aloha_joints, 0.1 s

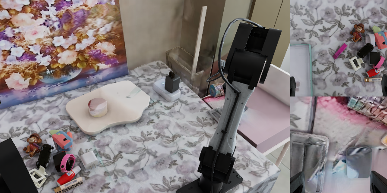R joints -57 107 80 -56 -12 -67, 228 -522 79, 23 2 -97, 17 -98 2, 74. L joints 12 78 99 -83 5 11, 283 272 310, 47 0 -88, -1 -100 -1, 98. Camera -283 143 706, 67 -38 -64, -49 -87 0
[0.205, 1.363, 1.728, -1.451, 0.095, 0.197, 1.00, -1.000, 1.867, 1.391, -0.983, -0.206, -1.166, 0.75]

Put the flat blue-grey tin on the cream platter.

[0.205, 1.363, 1.728, -1.451, 0.095, 0.197, 1.00, -1.072, 1.921, 1.458, -1.038, -0.245, -1.244, 0.75]
